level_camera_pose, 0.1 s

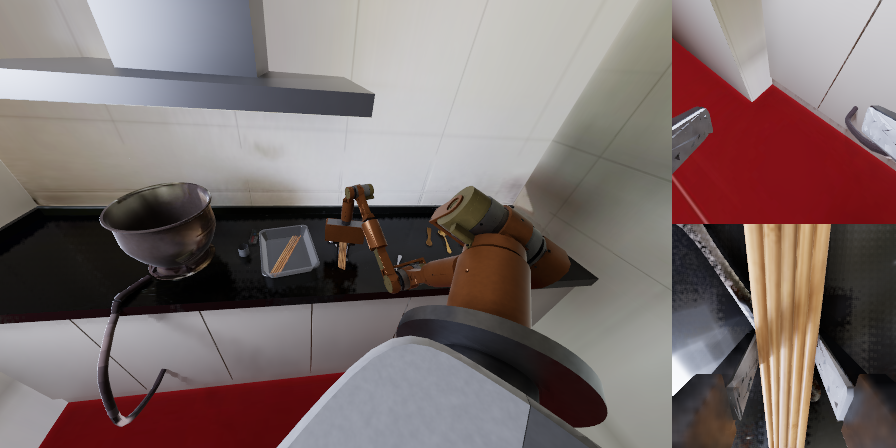R 77 669 720, 0 100 0, 100 0 -7, 30. L -747 769 35, -54 65 53, 68 -3 73, 84. Base. Head -47 38. Camera 681, 4 59 81, 100 -7 0
R519667430500600500600500493030 L313692259446565553568497573084 B500500500 E500500

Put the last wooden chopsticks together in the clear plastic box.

R519667430500600500600500493022
